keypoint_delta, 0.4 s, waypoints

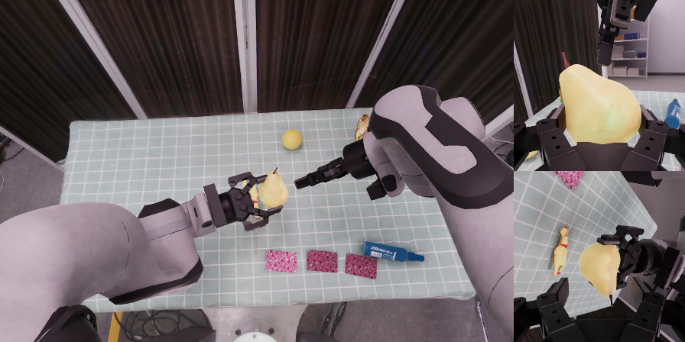R 106 660 253, -74 67 -8, -56 -68 -48, 68. L 27 729 244, 94 8 34, 33 9 -94, 69. Camera 915, -1 92 38, 100 1 0

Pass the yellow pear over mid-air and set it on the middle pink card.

R424573491510511509492488492 L500501499486497539512504464
